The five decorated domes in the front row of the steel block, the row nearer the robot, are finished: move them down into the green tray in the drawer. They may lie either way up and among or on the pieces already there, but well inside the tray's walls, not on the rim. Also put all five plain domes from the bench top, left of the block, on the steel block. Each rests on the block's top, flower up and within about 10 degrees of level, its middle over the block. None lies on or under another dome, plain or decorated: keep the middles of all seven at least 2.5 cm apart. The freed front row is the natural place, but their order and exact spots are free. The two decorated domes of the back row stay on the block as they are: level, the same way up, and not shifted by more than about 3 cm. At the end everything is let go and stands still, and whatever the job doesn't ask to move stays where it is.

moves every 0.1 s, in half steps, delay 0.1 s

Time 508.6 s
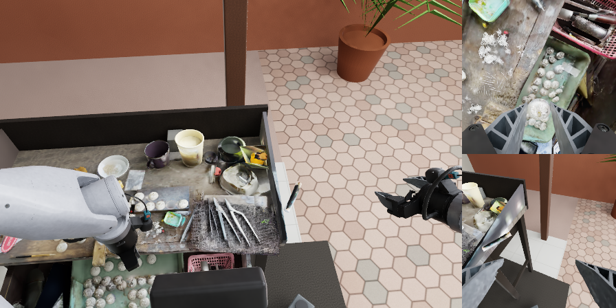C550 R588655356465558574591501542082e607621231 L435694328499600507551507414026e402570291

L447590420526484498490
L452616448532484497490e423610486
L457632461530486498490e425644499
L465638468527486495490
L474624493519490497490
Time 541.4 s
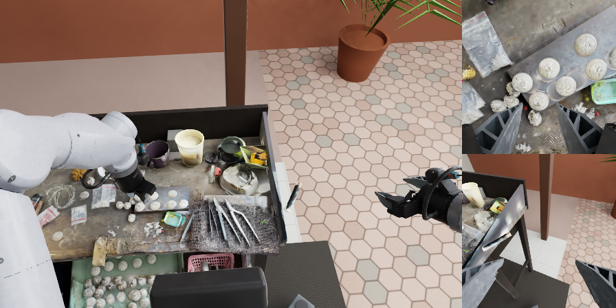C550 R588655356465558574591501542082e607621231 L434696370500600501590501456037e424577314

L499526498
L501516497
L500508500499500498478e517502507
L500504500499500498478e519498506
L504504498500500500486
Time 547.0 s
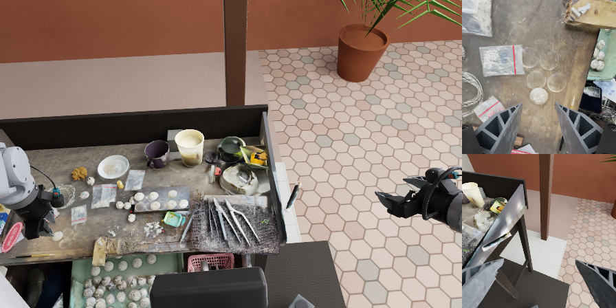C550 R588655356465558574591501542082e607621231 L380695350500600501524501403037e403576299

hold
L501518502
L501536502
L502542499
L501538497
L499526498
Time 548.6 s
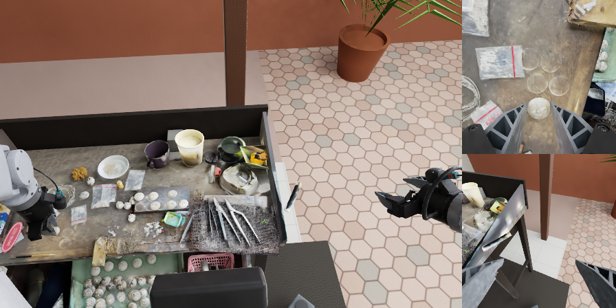C550 R588655356465558574591501542082e607621231 L380698350500600501524501403026e403577300

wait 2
L510482502498494501490
L522464507498488501490
L562466528500472500490
L600478540502456499490
L623490546502452499490
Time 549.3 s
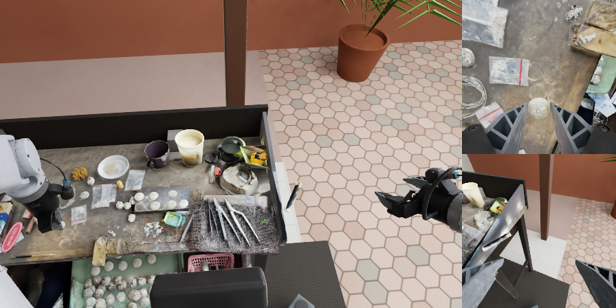C550 R588655356465558574591501542082e607621231 L388693353499600499541500409026e406575301

L623496546500450500490
L627500544499450498490e520514526
L625502545499450498490e517520527
L617506543501456497490
L603510537500462500490
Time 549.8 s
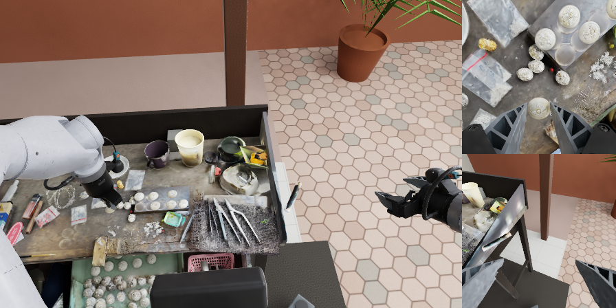C550 R588655356465558574591501542082e607621231 L419692365500600500580500440026e413576307

L574524525500472500490
L548534518500482500490
L522536507500492500490e533516524
L508530503e527510517
L496518497498500501514
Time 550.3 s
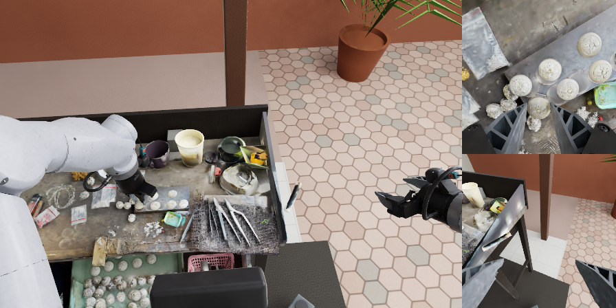C550 R588655356465558574591501542082e607621231 L434698370501600500590500456026e421580314

L497508499498500501512
L498502501500500500508
hold
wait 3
L500474500
L500448500
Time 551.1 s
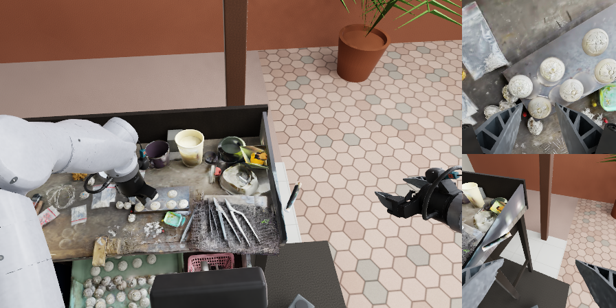C550 R588655356465558574591501542082e607621231 L433699369500600500590500456037e422580314

L495412496
L490392485
L488408486e513436455
L491432487e523448466
L491466491
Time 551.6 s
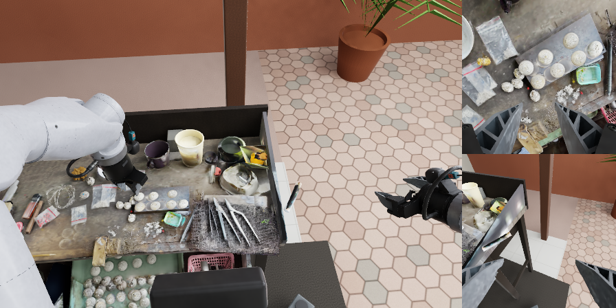C550 R588655356465558574591501542082e607621231 L432679366501600500590499456037e422568306

L496488500
hold
hold
hold
hold
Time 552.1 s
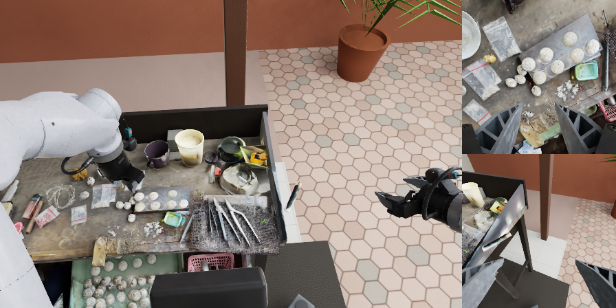C550 R588655356465558574591501542082e607621231 L431676366501600500590500456037e424565304

hold
hold
hold
hold
hold
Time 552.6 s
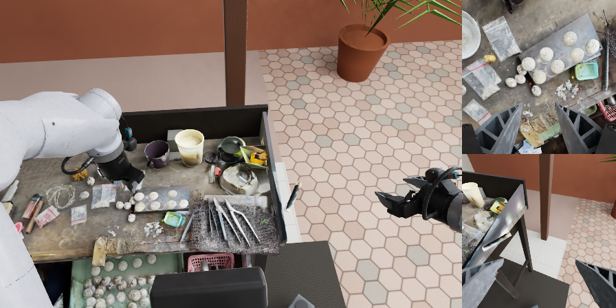C550 R588655356465558574591501542082e607621231 L431676366500600500590500456037e424565304

hold
hold
hold
hold
hold
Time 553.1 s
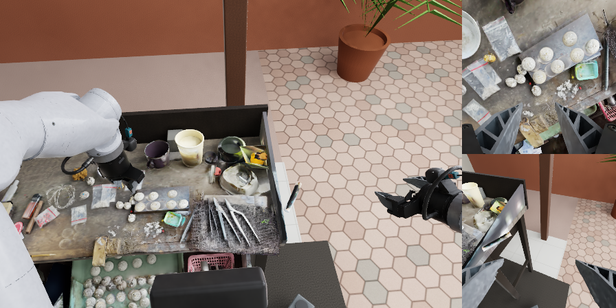C550 R588655356465558574591501542082e607621231 L431676366500600500590500456037e424565304

done
